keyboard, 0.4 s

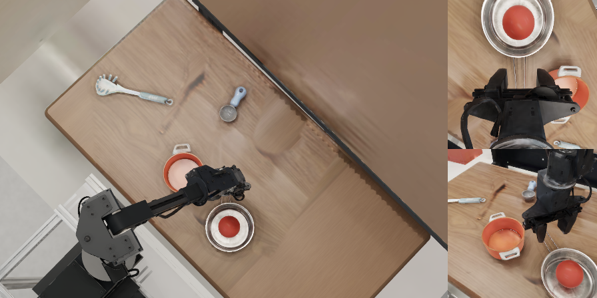R -3 1302 156, -3 100 0, -99 -3 -13, 39. Camera 1372, 0 98 18, 100 0 0

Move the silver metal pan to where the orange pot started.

> d1 f11 w1 x1
